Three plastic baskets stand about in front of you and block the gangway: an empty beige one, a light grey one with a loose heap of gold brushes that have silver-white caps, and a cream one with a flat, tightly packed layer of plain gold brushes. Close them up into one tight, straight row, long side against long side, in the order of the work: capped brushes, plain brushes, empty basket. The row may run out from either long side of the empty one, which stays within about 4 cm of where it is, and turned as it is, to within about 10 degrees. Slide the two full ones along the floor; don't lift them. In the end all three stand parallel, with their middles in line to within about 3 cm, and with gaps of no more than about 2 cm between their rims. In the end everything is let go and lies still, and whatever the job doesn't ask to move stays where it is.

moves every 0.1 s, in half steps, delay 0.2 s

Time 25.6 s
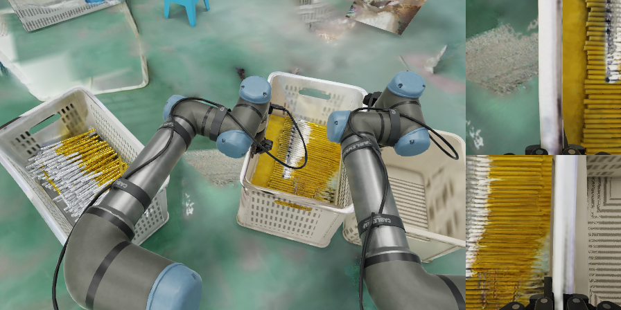C557 R606714395500600509597503475009 L521718391505599509597497476009

R499508496 L501502494
R497512492 L499506492
R495512493 L499506492
R495510493 L499504492
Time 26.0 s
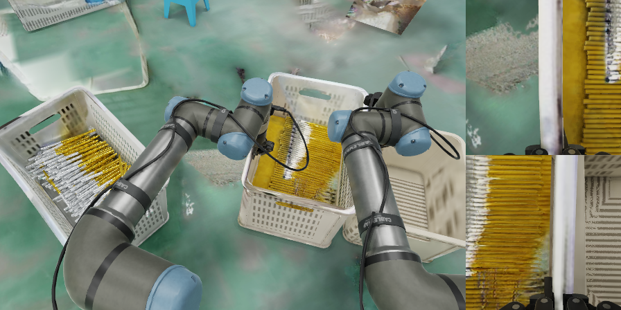C557 R606715394500600509597502475009 L521718390505599509597497476009

R495510493 L499504494
R497508494 L499502494
R497508494 L499502494
R497506496500500500531 L499502496500500500531
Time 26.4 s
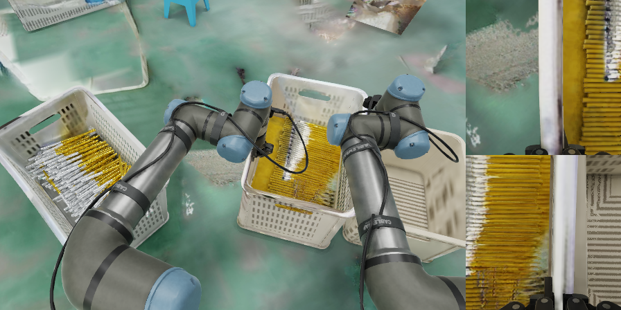C557 R606716393500600509597502475009 L521719389505599509597497476009

R498504498500500500531 L502500498500500500531
R498502498500500500531 L502498500500500500531
R499508496498500500520 L500500500500500500518
R499508496498500500507 L500500500500500500507
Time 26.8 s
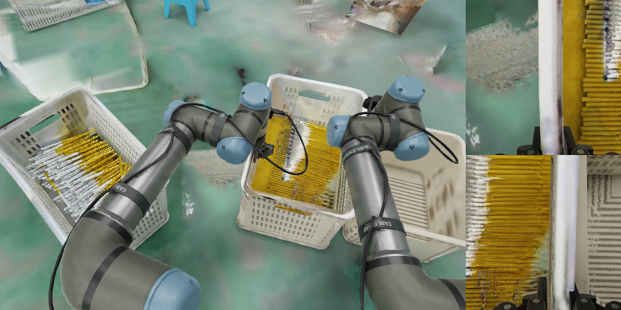C557 R605716393500600510597503476032 L521719389505599509597497476033

R499508496
R499510496
R499510496
R500508498
R500506498
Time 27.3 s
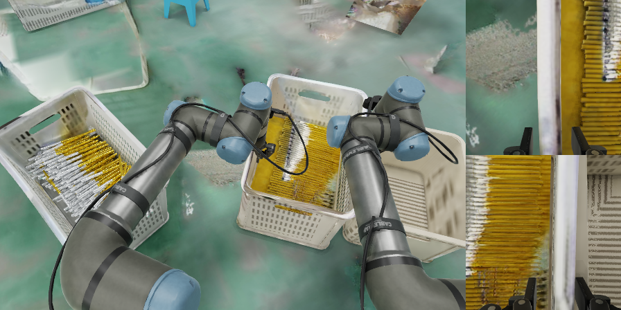C557 R605716393500600510597503476039 L521719389506599510597497476039

R500506498
R500506498
R500496498 L498490500
R500486498 L498478500
R500476500 L500466500
R500474500 L500462502
R500472500 L498462502
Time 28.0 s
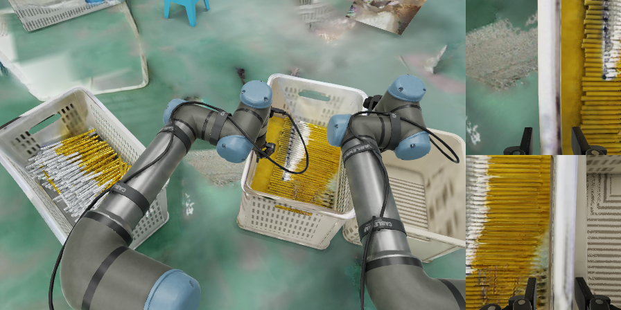C557 R605714393500600509597503476039 L521717388505599509597497476039

R502474500 L498468502
R502474500 L498468502
R502474500 L498466502
R502472500 L498462502
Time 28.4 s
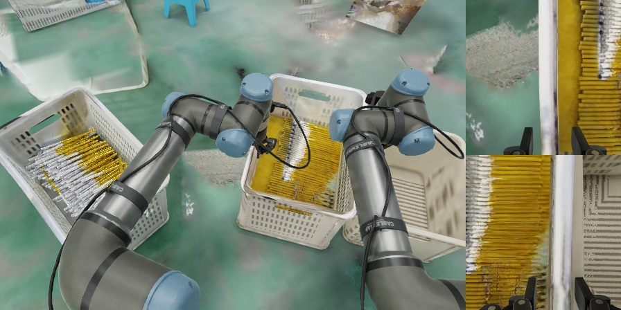C557 R605710393500600509597503476039 L521712388505599509597497476039

R502470500 L498462502
R502470500 L500462502
R502476500 L498468502
R502486500 L498480502
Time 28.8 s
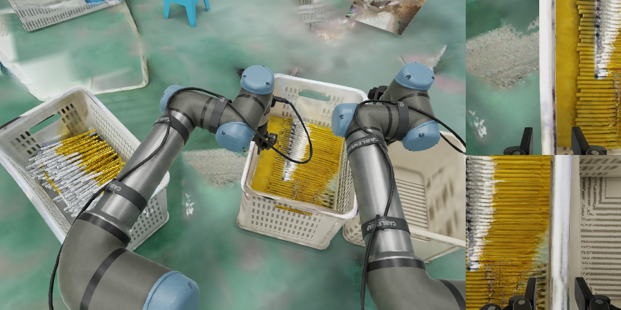C557 R605705393500600509597503476039 L521705388505599509597497476039

R502494500 L498492500
L500494500
L500496500
hold
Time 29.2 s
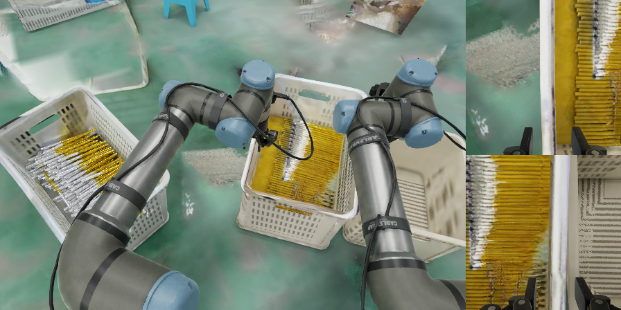C557 R606703393500600509597503476039 L521703388505599509597497476039

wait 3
L491498507
L465498523500494500500
L423498543502486500500
L378498562502478500500
L335498574504474497500
L297498579504468497500
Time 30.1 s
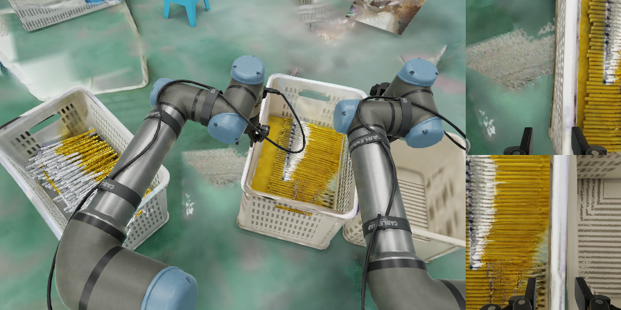C557 R606703393500600509597503476039 L509703395505599511598497483039

L266500572504464497500
L240500559504460499500
L219500540506458499500
L203500516506454499500
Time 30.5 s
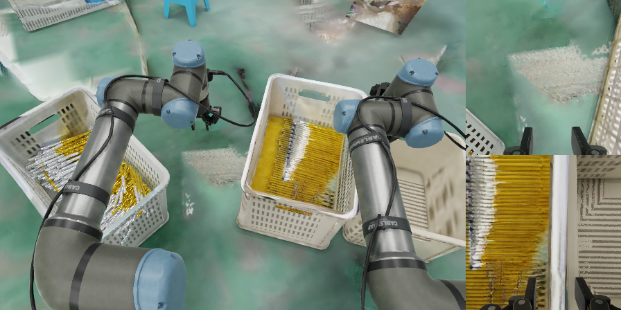C557 R606703393500600509597503476039 L469702408503599514600496504039

L197500489506452499500
L202502462506452501500
L212502436507454503500
L227502414507456503500
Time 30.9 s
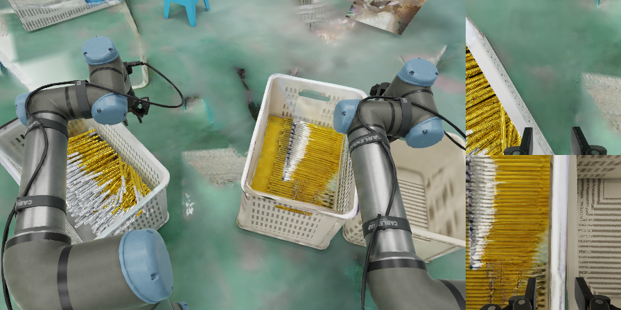C557 R606703393500600509597503476039 L415702408498598518594495533039

L251502398504458501500
L280504388504460501500
L310504386502464502500
L343504389503470504500
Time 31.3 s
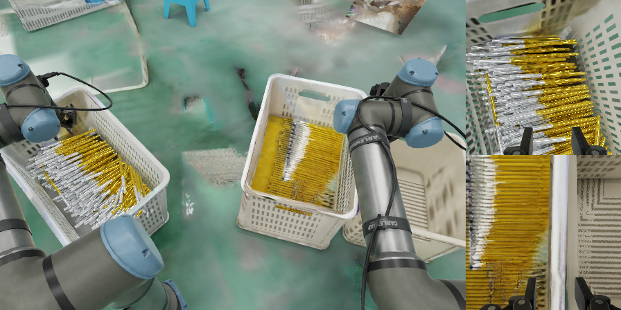C557 R606703393500600509597503476039 L368702391492598520582495557039

L377502404503476504500
L414504423502482502500
L449502453502488500500
L479502479
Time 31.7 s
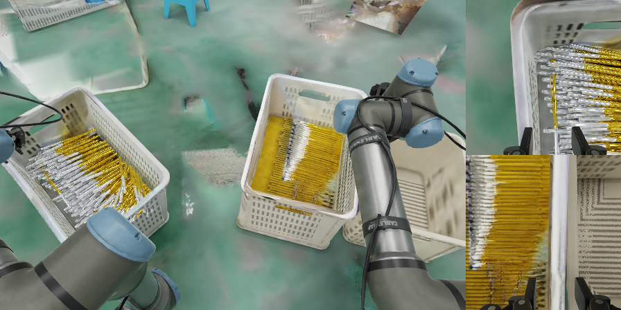C557 R606703393500600509597503476039 L343703373486597520571496570039

L495502495
hold
hold
hold
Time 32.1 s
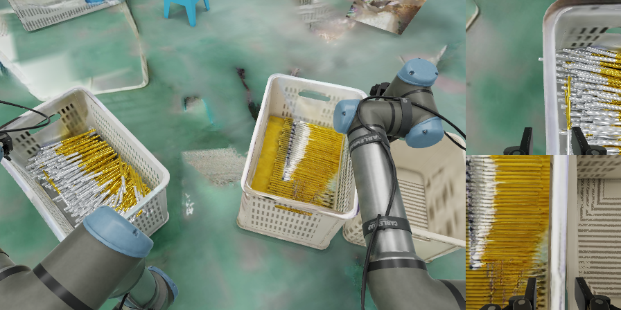C557 R606703393500600509597503476039 L341703370486597520570495572039

hold
R480498515502496500500
R427496553504484501500
R341490605508468503500
R250490643513454504500
R310494600510466503500
R259498595510460503500
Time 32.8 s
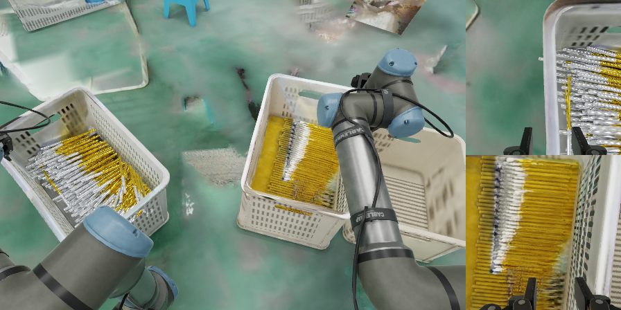C557 R582701408496599513600505492039 L341703370486597520570495572039

R183500588513448504500
R214498577511454505500
R193504542511454507500
R141508507514448510500
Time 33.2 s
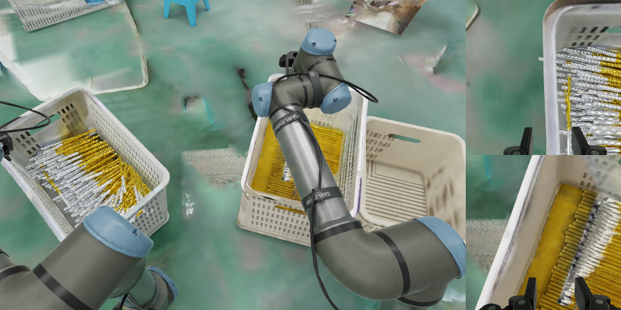C557 R531700424489597519597507522039 L341703370486597520570495572039

R177506500511452508500
R196512463509454509500
R187514430509454509500
R222514435509460507500
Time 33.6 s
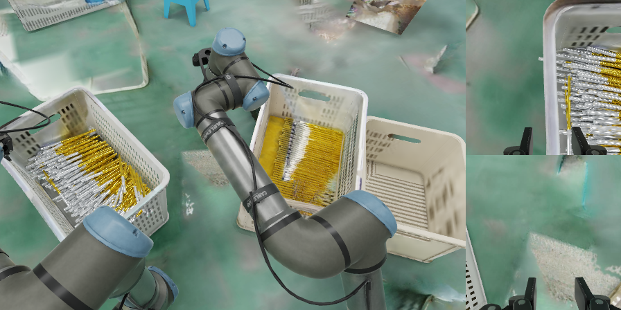C557 R482700425479595521589509546039 L341703370486597520570495572039

R277516423507468505500
R315514423505472505500
R311514418505472507500
R418510461503488504500
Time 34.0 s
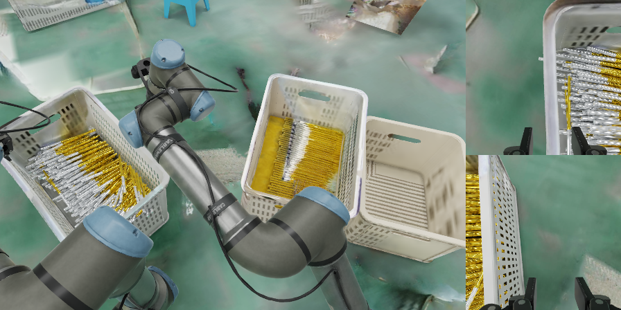C557 R431702410469593520573510567039 L341703370486597520570495572039

R480506491
R498506498
hold
hold
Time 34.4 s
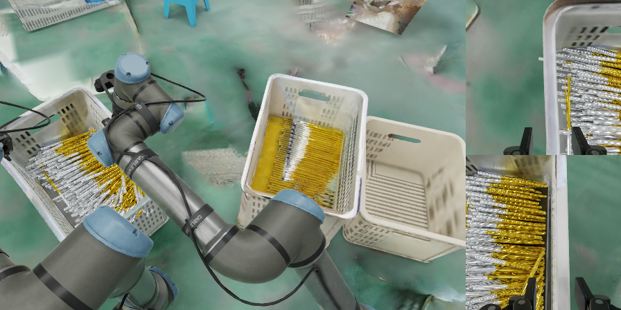C557 R421703405466592519569511571039 L341703370486597520570495572039

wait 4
R502510502 L501512504
R503520504 L503522506
R505528505 L503532508
R505520505 L505526505
R505520505 L503528506
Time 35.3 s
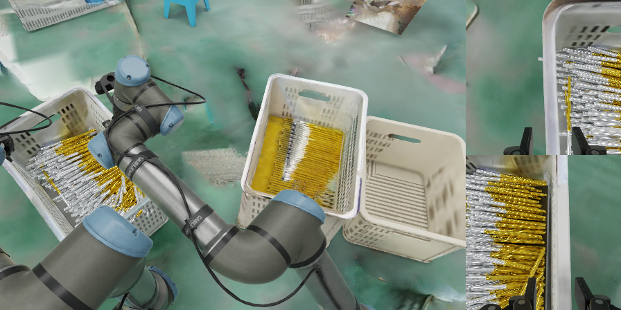C557 R420706405466592519569510571039 L341706371486597520570495572039

R503522504 L503528506
R503528504 L503534508498502500500
R502520502500502500500 L503526506
R502518502 L503526504
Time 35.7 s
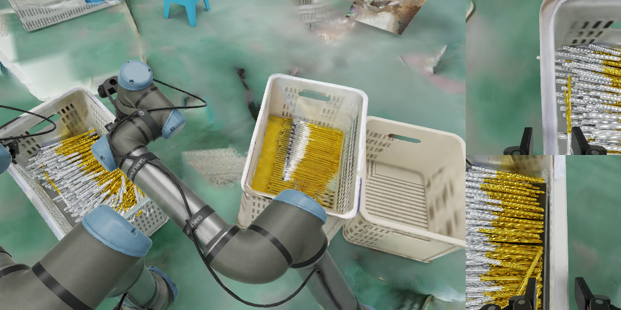C557 R421710406466592519569510571039 L341710372486597520570495572039

R500518502 L500524502
R500522500 L500528502
R498518500 L501524504
R500516498 L501520504
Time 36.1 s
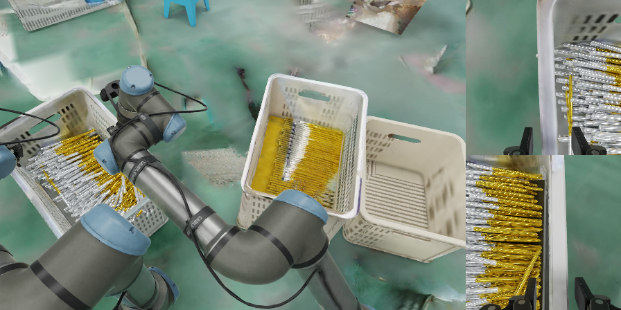C557 R421713406466592520570510571039 L341715372486597520570496571039

R498512498500500500489 L501518504500500500488
R500516498500500498489 L500518502500500500488
R498512500500500500489 L500518502500500500490
R500512500 L500516502
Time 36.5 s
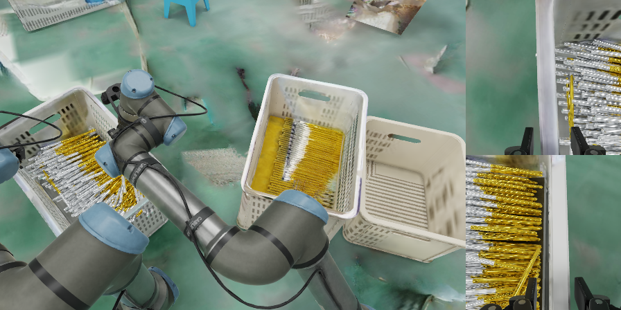C557 R421716405467592520570510571029 L341718373486597520570496571027

R500514500 L500514502
R500512500 L502514502
R500508500 L502514502
R500508500 L502512502
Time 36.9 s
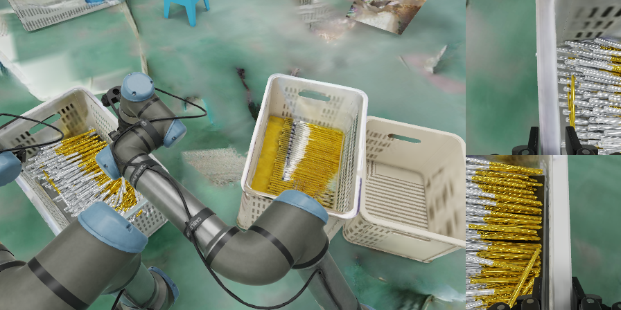C557 R420718405467592520570510571028 L341720373485597520570496571028

R500508500 L500510502
R500504500500500500491 L500506502500500500490
R500502500500500500491 L500504502500500500490
R500500500500500500489 L502502502500500500489
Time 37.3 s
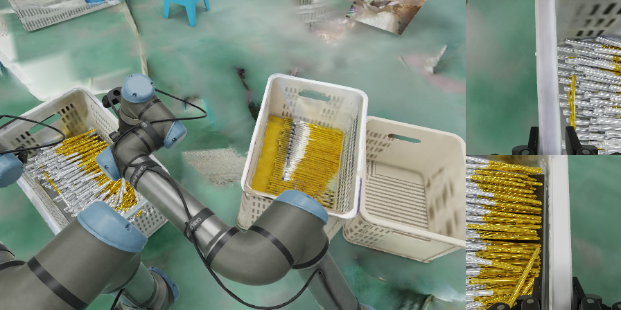C557 R420719405467592520570510571028 L341722373485597520570496571027

hold
R500498500500500500495
L500500500
hold
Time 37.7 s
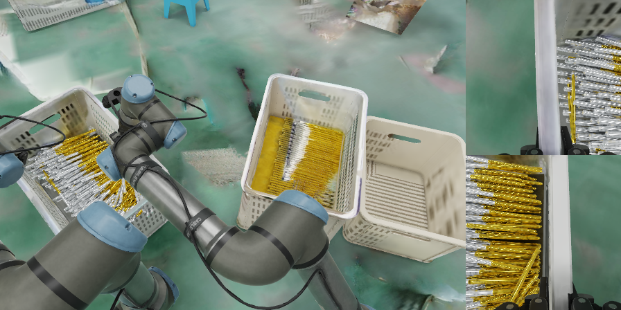C557 R421719405467592520570510571017 L341722373485597520570496571016

hold
L500498500500500500494
L500498500500500500494
R500498500500500500495 L500498500500500500493
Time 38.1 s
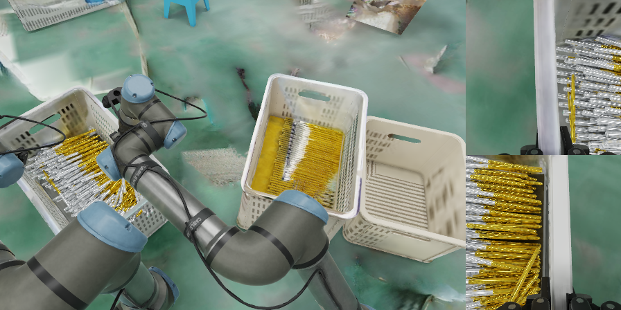C557 R421719405467592520570510571014 L341722373485597520570496571015

R500498500500500500495
R500500500500500500493
hold
R500500500
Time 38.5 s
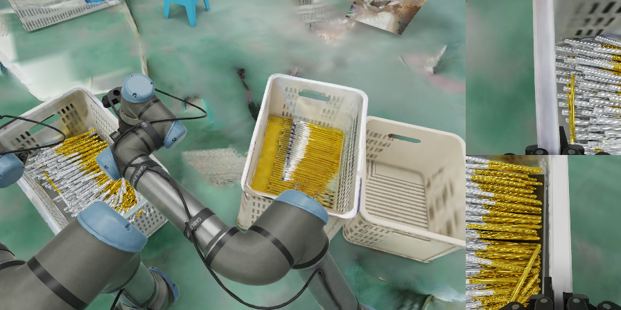C557 R421719405467592520570510571009 L342722373486597520570496571009

hold
R500500500500500500492 L498496500500500500491
R500500500500500500492 L498496500500500500491
R500496500500500500492 L498494500500500500491
R500492500 L498490500
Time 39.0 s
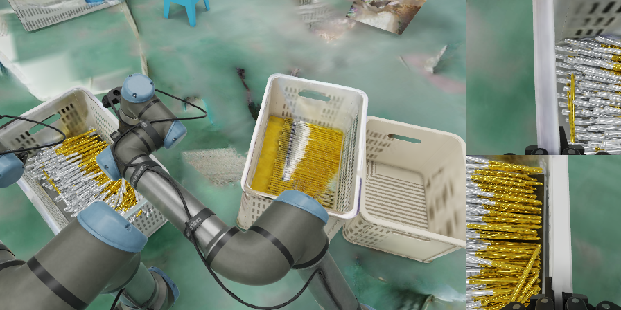C557 R420719405467592520570510571008 L342722373486597520570496571009

R500486502 L498486502
R498482502 L496482503
R496482503 L496482503
R498484502 L496486503
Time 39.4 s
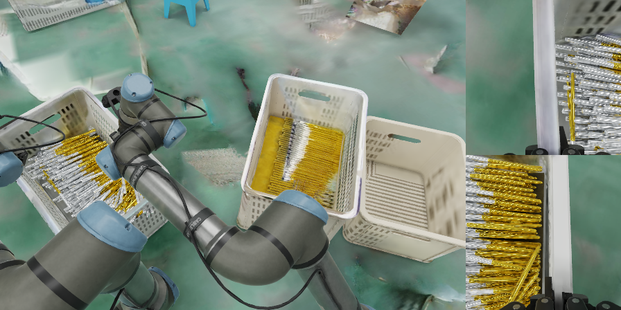C557 R421718405467593519570510571008 L342721373487597519570496571009

R498486502 L496488503
R498488502 L496490503
R498490502 L496490503
R498490502 L496492503
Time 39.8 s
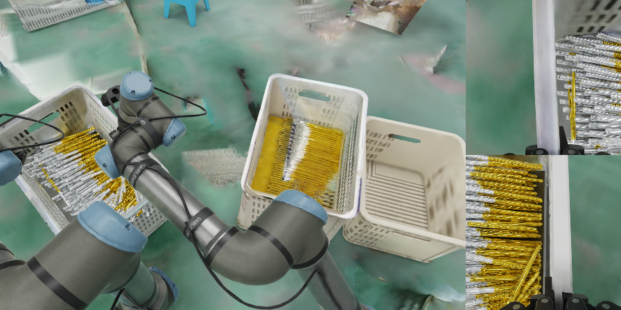C557 R421717405467593519570510571008 L342720373487597519570496571009

R499490504 L496492503
R499492504 L498494500
R499492504 L498494500
R498494502 L498494500
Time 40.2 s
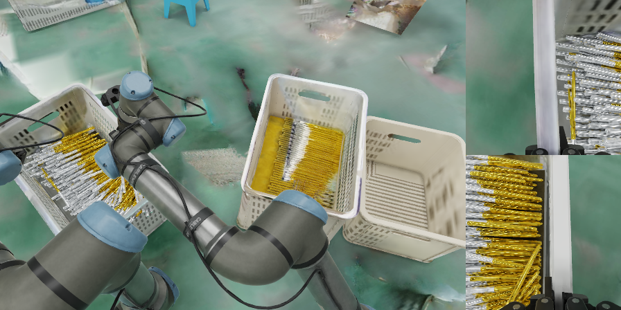C557 R421717405467593519570510571008 L342720373486597519570496571009

R498496502 L498496502
R498496502 L498496502
R498496502 L498496502
R498494502 L498496500
R498494502 L498496500
R500496502
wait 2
R500496502
R500496502
hold
R502496502 L500500502
R504496501 L503500504
R508496501500502500492 L505500507500502500491
R510496501 L508500511500504500492
R514496500500506500492 L510500515500506500492
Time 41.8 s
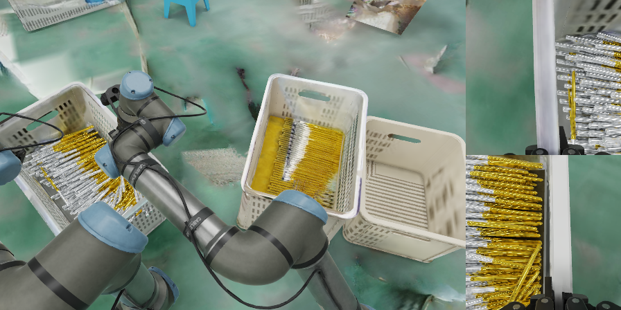C557 R421717405467592519570510571008 L342719373486597520570496571009

R518496499500506500492 L510502517500506500491
R524494499500508500492 L515502522500508500491
R526494500500508500492 L518502526500510500491
R530494500500510502492 L522502529500510500491
